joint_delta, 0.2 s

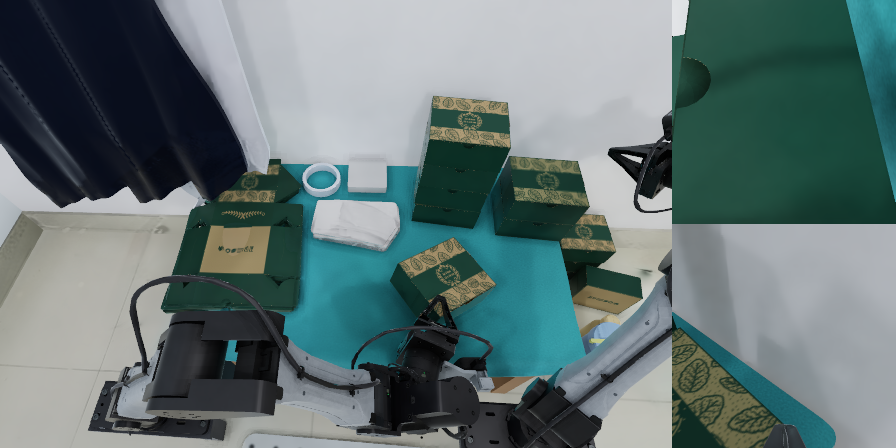R joints -42 123 101 -49 -72 -70, 443 -497 192, 72 63 -30, 66 -75 -1, 0. L joints -89 127 70 23 -68 65, 164 -163 87, 93 -29 -21, -16 19 -97, 63. Camera -84 -34 738, 54 6 -84, 6 -100 -4

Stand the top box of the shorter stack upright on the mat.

L501530502498502500498
